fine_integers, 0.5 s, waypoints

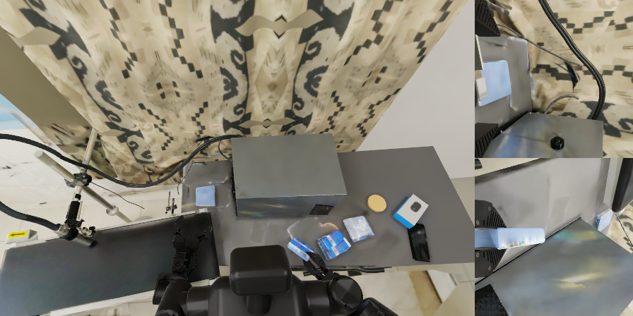R 158 -252 105, 79 39 -48, 62 -53 58, 21. L 368 228 145, 95 -16 -28, -16 -99 0, 108. Camera 6 36 1298, 49 -1 -87, -7 -100 -2
15762,-25160,10505,21546,14467,15233,2140,36819,22757,14530,24277,-1959,18215,10780

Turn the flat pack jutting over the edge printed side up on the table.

16270,-25355,10964,12109,19623,11718,1047,36819,22758,14530,24277,-1959,18215,10780
